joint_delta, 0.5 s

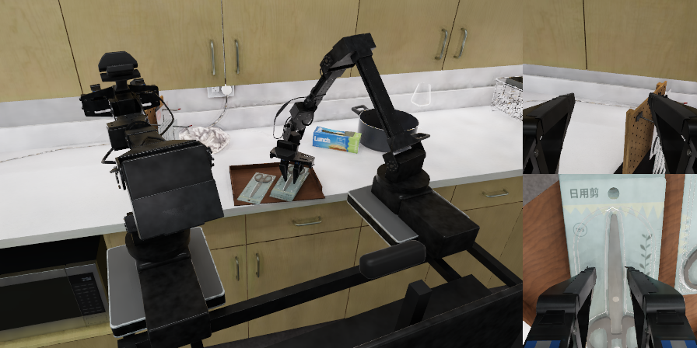R joints 13 42 14 8 33 -130, 409 -196 33, 0 7 -100, 70 71 5, 27. L joints 4 -55 68 0 -16 1, 294 312 466, 100 7 5, 7 -100 -1, 65. Camera -591 313 747, 79 -32 -53, -37 -93 0

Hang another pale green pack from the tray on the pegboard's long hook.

R503505494500496504486
